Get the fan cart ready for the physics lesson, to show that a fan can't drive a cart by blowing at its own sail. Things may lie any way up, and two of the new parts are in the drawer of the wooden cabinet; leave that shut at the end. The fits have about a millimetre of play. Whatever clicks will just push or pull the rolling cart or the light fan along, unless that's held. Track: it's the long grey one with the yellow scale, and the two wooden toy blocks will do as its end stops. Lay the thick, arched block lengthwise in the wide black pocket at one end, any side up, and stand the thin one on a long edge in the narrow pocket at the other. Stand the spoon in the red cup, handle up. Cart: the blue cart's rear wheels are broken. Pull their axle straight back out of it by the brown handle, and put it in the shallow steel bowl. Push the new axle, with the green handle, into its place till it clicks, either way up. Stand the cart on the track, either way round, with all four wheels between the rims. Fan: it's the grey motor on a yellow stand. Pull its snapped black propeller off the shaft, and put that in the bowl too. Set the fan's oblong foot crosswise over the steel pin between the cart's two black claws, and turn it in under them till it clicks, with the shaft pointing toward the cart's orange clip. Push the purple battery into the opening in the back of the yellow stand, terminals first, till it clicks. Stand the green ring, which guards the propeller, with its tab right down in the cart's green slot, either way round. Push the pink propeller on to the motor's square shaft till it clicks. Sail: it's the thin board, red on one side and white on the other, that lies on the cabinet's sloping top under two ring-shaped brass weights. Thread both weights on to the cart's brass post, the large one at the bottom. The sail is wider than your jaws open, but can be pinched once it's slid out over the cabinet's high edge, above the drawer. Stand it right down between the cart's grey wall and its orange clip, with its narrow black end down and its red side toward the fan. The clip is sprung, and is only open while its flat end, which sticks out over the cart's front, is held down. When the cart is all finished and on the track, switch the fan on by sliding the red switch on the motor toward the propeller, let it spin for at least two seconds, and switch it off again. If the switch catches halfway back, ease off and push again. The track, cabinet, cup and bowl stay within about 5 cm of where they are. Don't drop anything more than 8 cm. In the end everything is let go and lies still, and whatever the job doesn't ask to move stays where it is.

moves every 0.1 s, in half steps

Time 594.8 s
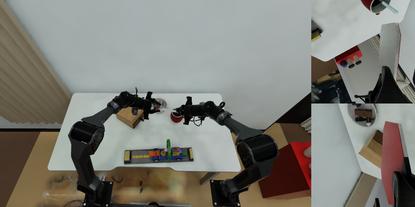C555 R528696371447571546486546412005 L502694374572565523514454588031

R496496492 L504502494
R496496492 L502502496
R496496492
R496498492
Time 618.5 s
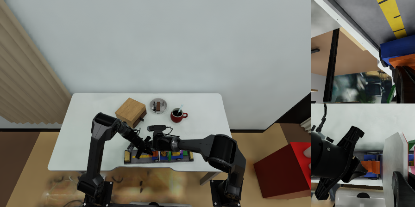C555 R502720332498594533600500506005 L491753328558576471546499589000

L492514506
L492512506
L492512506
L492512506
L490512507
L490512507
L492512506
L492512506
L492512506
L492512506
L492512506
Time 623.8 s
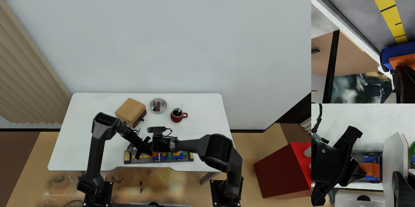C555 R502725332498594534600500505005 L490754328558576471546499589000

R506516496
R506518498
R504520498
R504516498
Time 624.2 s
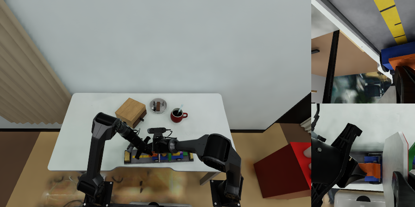C555 R502728332498594534600500506005 L490754328557577471546499589000

R504516498
R504518498
R504518498
R504514500
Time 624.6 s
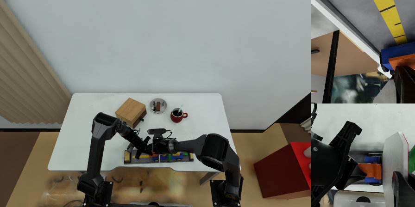C555 R502730332498594534600500506005 L490754328557577471546499589000

R506508500
R506504500
R504504498
R504504498
R506504498
R506504500
R506504500
R506504498
R504504498
R504504498
R506504498
R506504498
R506504500
R506504500
R506504498
R504504498
R504504498
R506504498
R506504500
R506504500
R506504498
R504504498
R504504498
R506504498
R506502498498500498523
R506502498498500498523
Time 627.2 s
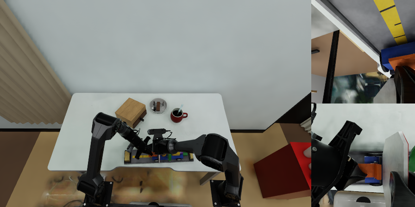C555 R502730332498594534600500506018 L490754328557577471546499589000

R506502498500500498516 L502498500
R504502498 L502496502
R504502498 L502490504
R506502498 L504484504
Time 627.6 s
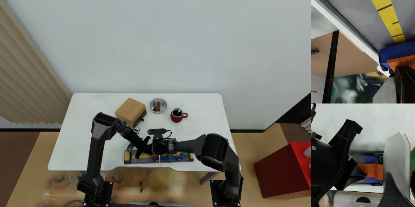C555 R502730332498594534600500506026 L490753329557577472546499589000

R504502498 L506482504
R504502498 L506480502
R506502498 L506484500
R504502498 L508482498
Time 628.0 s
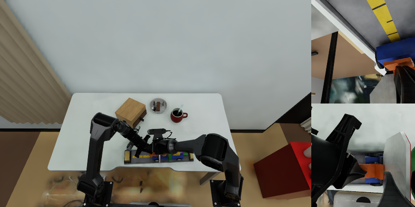C555 R502730332498594534600500506026 L490752330556578473545498589000

R504502498 L512476495
R504502498 L512476493
R504502498 L511480491
R504502498 L511484489
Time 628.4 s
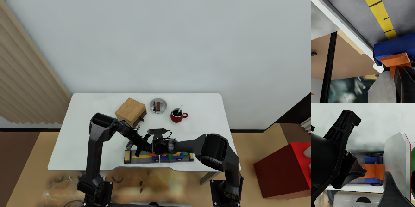C555 R502730332498594534600500506026 L490750331556579474545498590000

R504502498 L511488487496504496500
R504502498 L511488487496504496500
L511488489496502496500
L510490491
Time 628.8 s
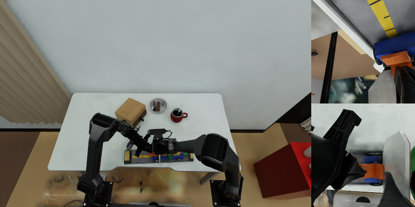C555 R502731332498594534600500506026 L490750331556579474545498589000

L510490491
L509490489496502496500
L509490489496502496500
L510490491
L510490491496502496500
L510490491496502496500
L509490489496502496500
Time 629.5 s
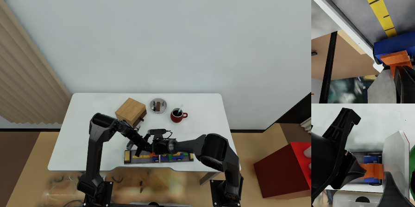C555 R502731332499594534600500506027 L490750331556579474544499590000

L509490489498504496500
L509490489498504496500
L507492490496504496500
L507492490496502496500
L507492490496502496500
L507492490496502496500
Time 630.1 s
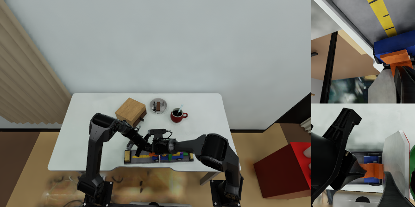C555 R502731332499594534600500506027 L490750331556579473545498589000

L507492490496502496500
L508492492496502496500
L508492492496502496500
L508494492
L506494492
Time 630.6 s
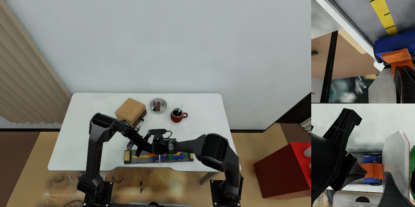C555 R502731332498594534600500506027 L490750330556578473545499589000

L506494494
R500488496 L506494494
R502476492 L506494494
R503458484498496500500 L506494494
R509446479498496498500 L506494494
R519452483498484498500 L498484496
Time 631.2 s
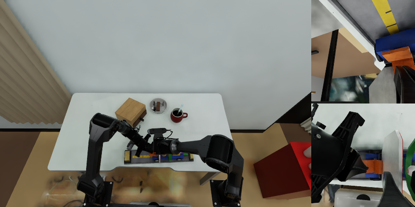C555 R502724330496594534600501508027 L491749330556578472545499589000

R527462486500472498500 L490474501500502496500
R534476494500460496500 L478470495514516503540
R534484500500454498500 L469472488527528510540
R534486506500452500500 L463480476541544518540
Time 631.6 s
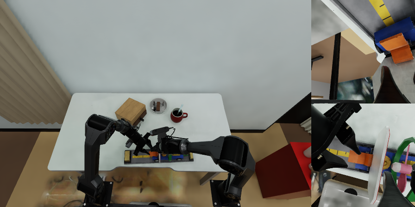C555 R508720329491594533596498530027 L489743329553581474554492584039

R534488506500450500500 L460488472549556523540
R532486506500450500500 L462492470556568525540
R532486506500448500500 L462494472558572525528
R530486504500448500500 L464494474559576520512
